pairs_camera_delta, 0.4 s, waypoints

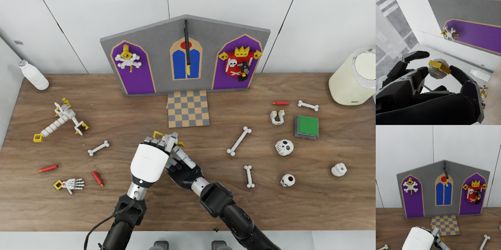R -51 54 783, -56 -77 -30, -23 -20 95, 35, tips -9 128 179, -7 183 173, -12 129 110, -34 125 105, -51 127 109. L -57 57 769, 35 -31 88, 56 -69 -47, 58, tips 57 115 171, 52 195 164, 41 131 105, 62 128 97, 78 128 96. Camera 849, 0 -41 -91

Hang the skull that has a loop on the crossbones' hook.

R: rotation rx=+0.0 ry=-0.1 rz=+0.0 grip=-35 thumb thumb_x=+0 thumb_y=-1 thumb_z=+0 index index_x=+0 index_y=+0 index_z=+0 middle middle_x=+0 middle_y=+0 middle_z=+0 | L: position x=+5 y=-5 z=+11 rotation rx=+0.3 ry=+0.1 rz=+0.0 grip=-2 thumb thumb_x=+0 thumb_y=+0 thumb_z=+0 index index_x=+0 index_y=+0 index_z=+0
